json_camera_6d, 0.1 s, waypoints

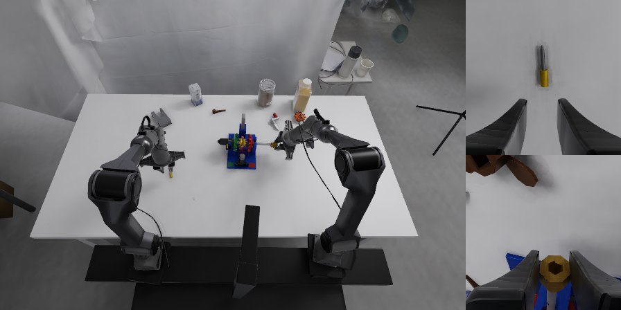R 188 -41 1045, -40 25 88, -5 96 -29, 26. L -252 51 965, -1 52 86, 97 -20 13, 23. Camera 927, 2 -52 -85
{"right": {"position": [0.188, -0.041, 1.045], "rotation": [0.914, 0.163, 0.371, -0.052, 0.955, -0.291], "gripper": 0.026}, "left": {"position": [-0.252, 0.051, 0.965], "rotation": [-0.235, -0.832, 0.502, 0.972, -0.197, 0.128], "gripper": 0.023}}

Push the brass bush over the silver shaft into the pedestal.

{"right": {"position": [0.188, -0.041, 1.045], "rotation": [0.917, 0.145, 0.371, -0.039, 0.960, -0.277], "gripper": 0.000}, "left": {"position": [-0.253, 0.051, 0.966], "rotation": [-0.228, -0.834, 0.502, 0.974, -0.189, 0.128], "gripper": 0.022}}
